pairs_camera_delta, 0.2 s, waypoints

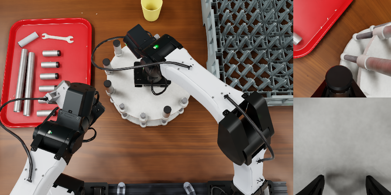R 8 -50 851, -9 20 97, 100 1 9, 47. L -160 23 788, 3 -26 96, 70 -68 -21, 22. Camera 915, 0 -30 -95

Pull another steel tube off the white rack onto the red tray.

R: position x=+10 y=+15 z=+24 rotation rx=-3.0 ry=+2.8 rz=-0.9 grip=+1 | L: position x=-20 y=-17 z=+9 rotation rx=-6.5 ry=+5.5 rz=-8.7 grip=-11
